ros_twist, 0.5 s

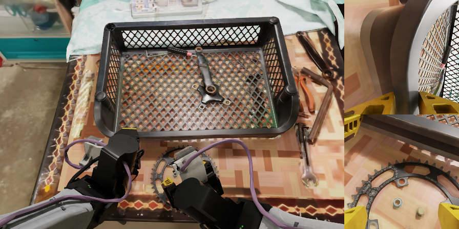R 190 6 62, 67 42 -61, 52 -86 -2, 61. L 284 135 60, 83 -4 -56, 56 -3 83, 18. Camera -1 -2 705, 48 5 -88, 2 -100 -4

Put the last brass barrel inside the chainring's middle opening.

right_twist: {linear: {x: -0.028, y: -0.016, z: 0.057}, angular: {x: -0.12, y: 0.20, z: 0.00}}
right_gripper: {position: 0.080}
left_twist: {linear: {x: -0.002, y: 0.001, z: -0.025}, angular: {x: 0.01, y: 0.07, z: 0.00}}
left_gripper: {position: 0.011}
